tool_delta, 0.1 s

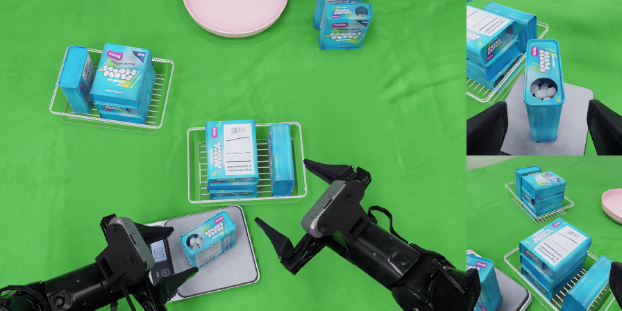R 73 759 261, -68 37 63, 65 -9 75, 100. L -79 818 197, 74 49 46, 53 0 -85, 61. Camera 948, 0 92 39, 100 0 0

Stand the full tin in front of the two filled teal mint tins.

L501497521501500500499
